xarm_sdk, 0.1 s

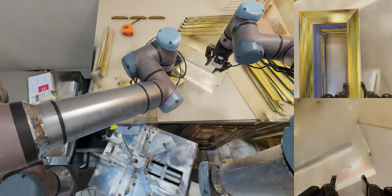R 517 -328 113, 0 1 -100, -87 -50 0, 48. L 431 -71 88, 0 0 -100, -87 -50 0, 24. Camera 82 5 750, 39 -1 -92, -1 -100 1
right.set_servo_cartesian([517.1, -327.7, 112.5, -180.0, 0.5, -60.2])
right.set_gripper_position(462)
left.set_servo_cartesian([430.6, -70.7, 87.6, 179.9, 0.0, -60.3])
left.set_gripper_position(231)

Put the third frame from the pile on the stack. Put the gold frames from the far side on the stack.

right.set_servo_cartesian([517.2, -327.7, 112.6, -180.0, 0.5, -60.2])
right.set_gripper_position(458)
left.set_servo_cartesian([422.2, -72.4, 67.6, 179.9, -0.1, -60.3])
left.set_gripper_position(0)
